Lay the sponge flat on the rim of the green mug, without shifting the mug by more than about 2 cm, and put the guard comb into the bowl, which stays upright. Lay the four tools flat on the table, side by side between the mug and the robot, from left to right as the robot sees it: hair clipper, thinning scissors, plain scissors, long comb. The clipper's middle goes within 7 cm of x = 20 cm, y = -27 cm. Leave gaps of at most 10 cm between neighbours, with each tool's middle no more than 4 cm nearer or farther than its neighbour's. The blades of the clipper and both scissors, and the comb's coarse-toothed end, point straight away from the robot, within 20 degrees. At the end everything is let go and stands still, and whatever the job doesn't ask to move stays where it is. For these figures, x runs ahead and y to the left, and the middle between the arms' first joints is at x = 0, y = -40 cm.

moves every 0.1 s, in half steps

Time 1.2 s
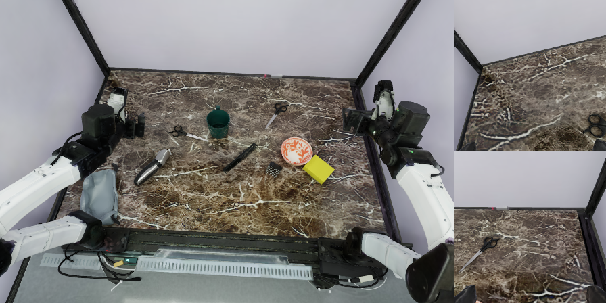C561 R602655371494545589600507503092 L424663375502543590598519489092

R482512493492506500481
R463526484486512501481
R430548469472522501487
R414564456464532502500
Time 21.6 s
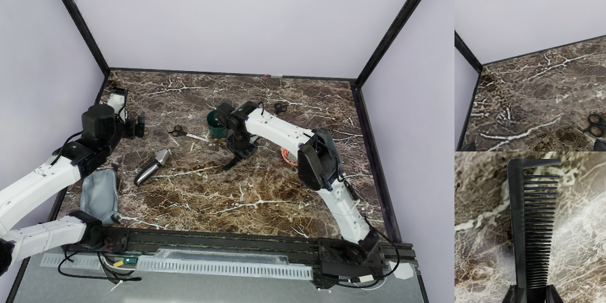C561 R515711360502600496568496427022 L424663375502543590598519489092

R496472504
R496478504
R498484502
R498488502
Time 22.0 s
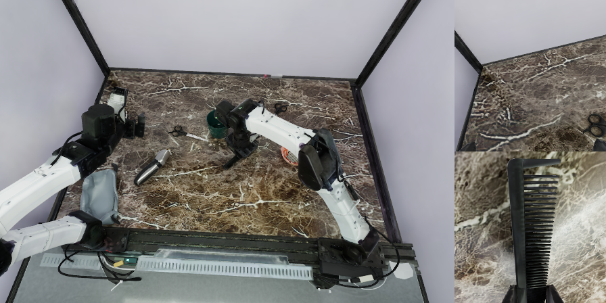C561 R515709360501600497568497427022 L424663375502543590598519489092

R498490502
R498490502
R498490502
R498490502
R498490502
R498490502
R498494502
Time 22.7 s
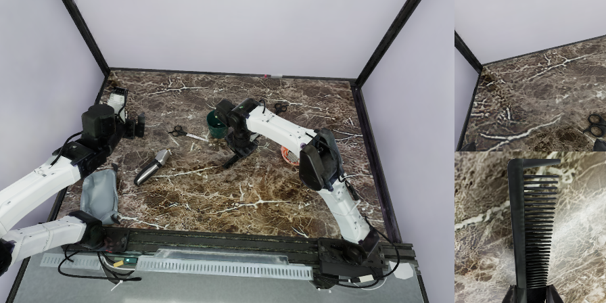C561 R514708360501600498568498427022 L424663375502543590598519489092

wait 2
R500504500
R500504500
R500504500
R500504500
R500504500
hold
R509504480500488498490
R516502459500474498490
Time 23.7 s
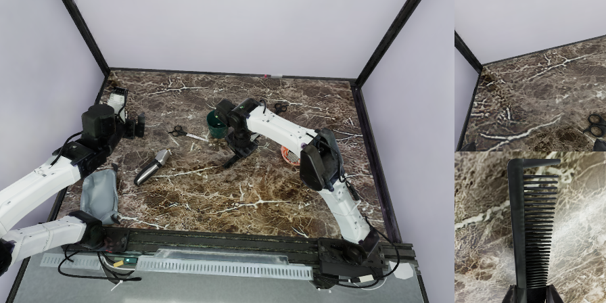C561 R515708359501600497569497427022 L424663375502543590598519489092

R530500420500450498490
R531490400502430502490
R533486386504414506490
R530488384506406508490
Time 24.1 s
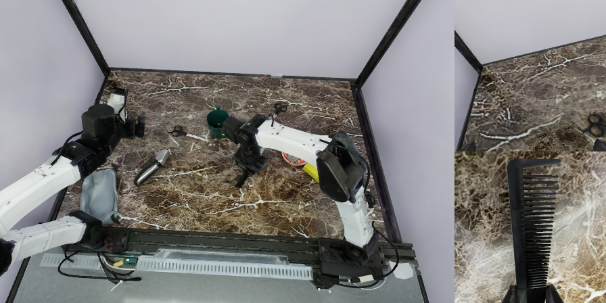C561 R523707342504600495586494450022 L424663375502543590598519489092

R529506390506408508490
R527522399504410506490
R515540435504432504490
R504552466504452504490
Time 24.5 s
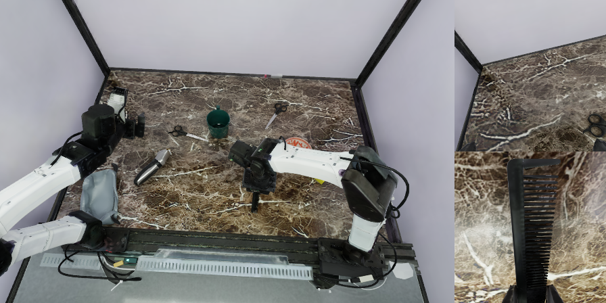C561 R528708325504600497599495485022 L424663375502543590598519489092

R494552494504472504490
R494550502502484504490
R494536504502490502490
R498532502500492498490
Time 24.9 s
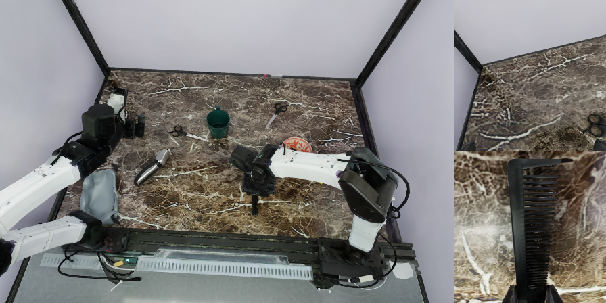C561 R527712325501600499600499492022 L424663375502543590598519489092

R502528498498494496490
R504526496498494494490
R506526496498494494490
R506526496498494494490
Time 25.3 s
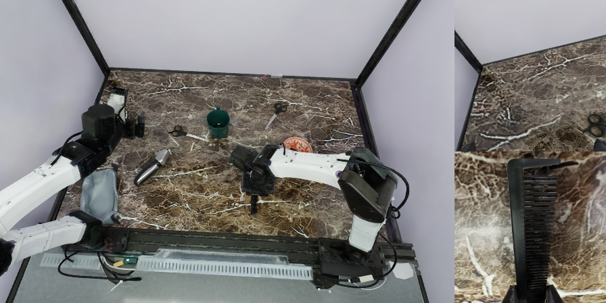C561 R526713326500600499600500492022 L424663375502543590598519489092

R506524496498494494490
R508520496498496494490
R504510498
hold
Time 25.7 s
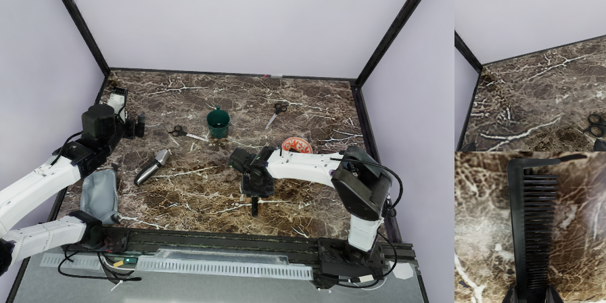C561 R527716325503600498600497495022 L424663375502543590598519489092

hold
hold
R502498502500500500520
R502498502500500500520
R500498502500500500518
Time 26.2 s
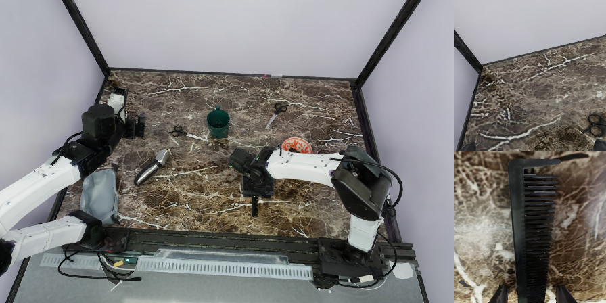C561 R527716325503600498600497495040 L424663375502543590598519489092

hold
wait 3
R502474506502502500500
R505448512
R512424549508506502500
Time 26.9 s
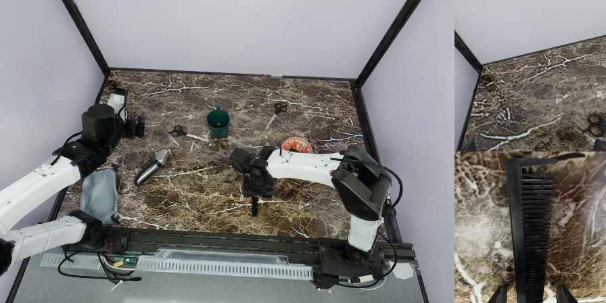C561 R527714325504600498600496495041 L424663375502543590598519489092

R522404589514512501500
R536402624522516501513
R549410646524520499513
R557422645526518497509
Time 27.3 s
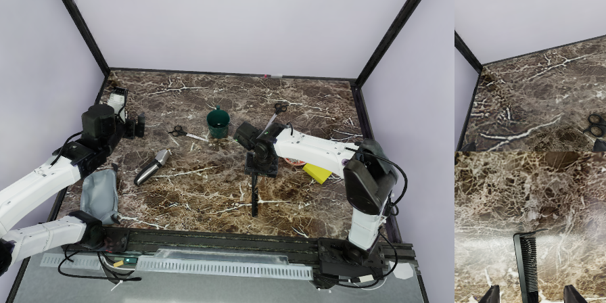C561 R530702343502600507599499486053 L424663375502543590598519489092

R555432644524516493500
R555454646522516491500
R555474648519516489500
R559498647519518487500
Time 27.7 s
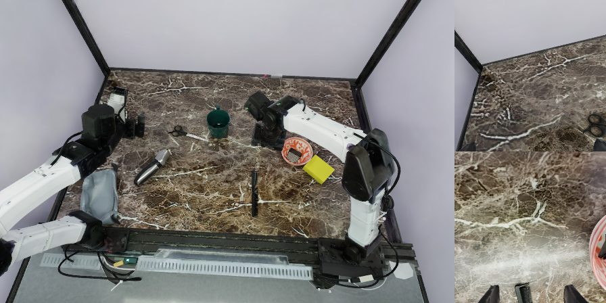C561 R537695366504598518597500477053 L424663375502543590598519489092

R559510649521518487500
R557520651523518489500
R553526654523518489500
R550526656526518491500
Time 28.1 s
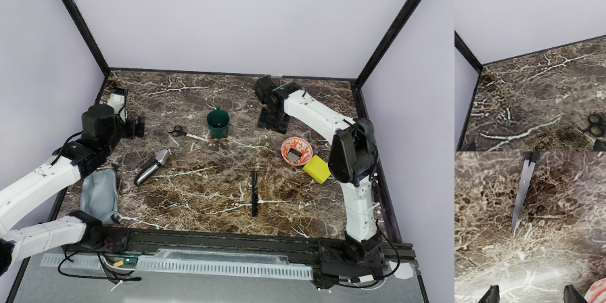C561 R545700387512596524594497467053 L424663375502543590598519489092

R546522658528518491500
R540514630526514493500
R535506604522512493500
R525498563516508495500
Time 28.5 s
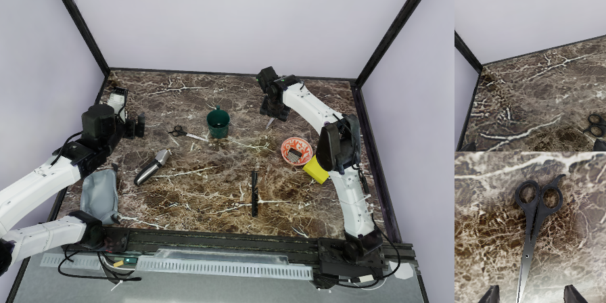C561 R550705405517593532592497461053 L424663375502543590598519489092

R516488539512506497500
R513488519508504498500
R511486517506502498500
R509488516506502498500
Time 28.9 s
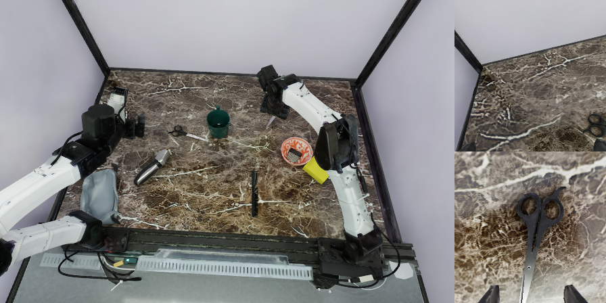C561 R550704407518592534592497460053 L424663375502543590598519489092

R509488516506502498500
R511494512
R510498508
R506498506
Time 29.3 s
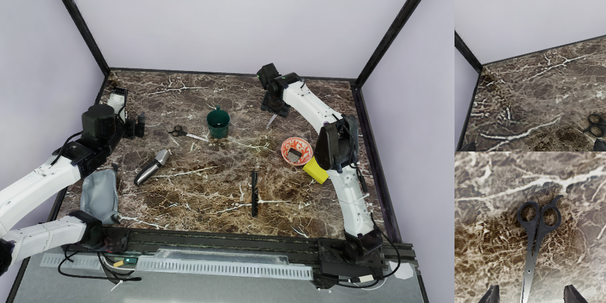C561 R551703408519592535591497460053 L424663375502543590598519489092

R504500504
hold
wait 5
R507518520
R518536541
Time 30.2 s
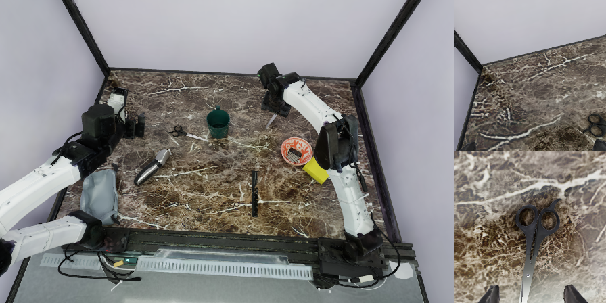C561 R551703410519591536591497459053 L424663375502543590598519489092

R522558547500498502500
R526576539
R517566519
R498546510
